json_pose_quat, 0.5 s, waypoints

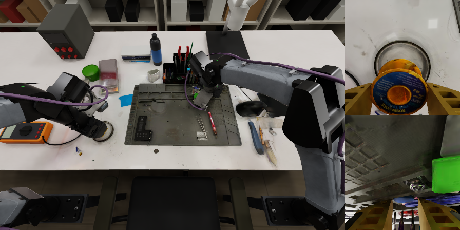R 467 -168 14, 43 -25 -87, 50 86 0, 25. L 261 296 54, 14 -5 -99, -42 -91 -2, 54. Camera 61 -3 542, 46 2 -89, 1 -100 -1
{"right": {"position": [0.467, -0.168, 0.014], "rotation": [0.247, 0.252, 0.933, -0.065], "gripper": 0.025}, "left": {"position": [0.261, 0.296, 0.054], "rotation": [0.008, 0.974, -0.214, 0.075], "gripper": 0.054}}

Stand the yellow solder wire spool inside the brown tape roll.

{"right": {"position": [0.450, -0.169, 0.005], "rotation": [0.216, 0.243, 0.942, -0.081]}, "left": {"position": [0.264, 0.294, 0.037], "rotation": [0.010, 0.974, -0.213, 0.075], "gripper": 0.042}}
